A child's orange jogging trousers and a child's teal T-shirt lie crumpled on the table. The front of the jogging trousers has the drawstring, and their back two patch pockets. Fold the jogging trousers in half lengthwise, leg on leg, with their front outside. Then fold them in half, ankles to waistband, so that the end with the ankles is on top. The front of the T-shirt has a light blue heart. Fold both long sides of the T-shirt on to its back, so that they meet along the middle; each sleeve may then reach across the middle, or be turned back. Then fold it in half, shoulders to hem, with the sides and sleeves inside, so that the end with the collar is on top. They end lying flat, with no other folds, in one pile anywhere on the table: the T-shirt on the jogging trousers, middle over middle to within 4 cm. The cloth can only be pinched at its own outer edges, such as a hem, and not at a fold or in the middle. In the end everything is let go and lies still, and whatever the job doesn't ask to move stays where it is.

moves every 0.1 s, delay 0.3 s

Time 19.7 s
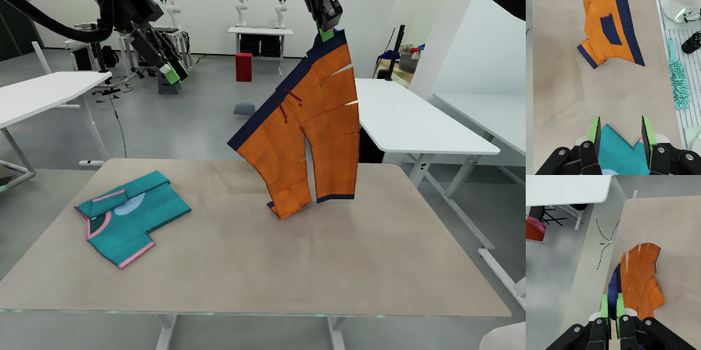C537 R531518390543575550531540414012e588509283 L458543389555582485492487401045e398509284

R497490499501502499490 L504495501499503499500
R497492500 L504496502499503499500
R497493500501502499490 L504496502500503499500
R498492500502502500490 L504496502500503499500
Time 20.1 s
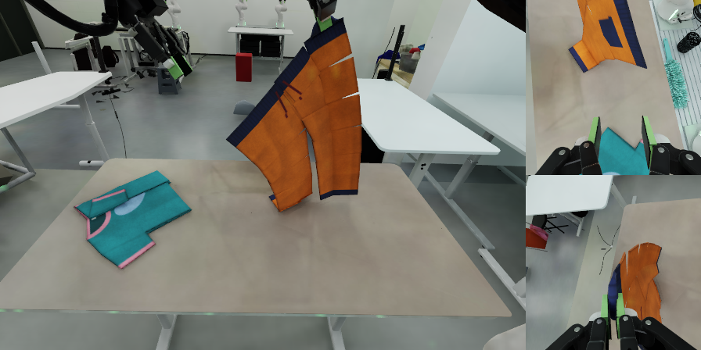C537 R530514390546574550529541413012e586511290 L459541389555581481487486402045e400509288

R499495499 L503497502
hold
hold
hold
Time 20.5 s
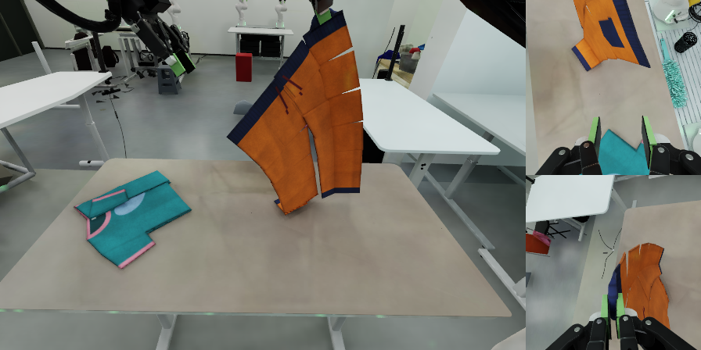C537 R528512390547572550527542413012e585512294 L461539389555581480484487402045e402510290

hold
hold
hold
hold
